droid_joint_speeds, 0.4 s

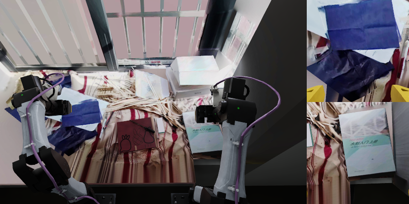R joints -14 76 97 -84 -5 -12, 269 -280 317, 46 -2 -89, -2 -100 2, 93. L joints 25 94 94 -67 8 18, 351 372 238, 42 5 -91, 10 -100 -1, 60. Camera -95 -48 942, 57 0 -82, -1 -100 0

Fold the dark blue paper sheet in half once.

[0.00, 0.00, 0.00, 0.00, 0.00, 0.00, 0.00, 0.11, 0.33, 0.02, 0.30, 0.02, 0.02, 0.55]
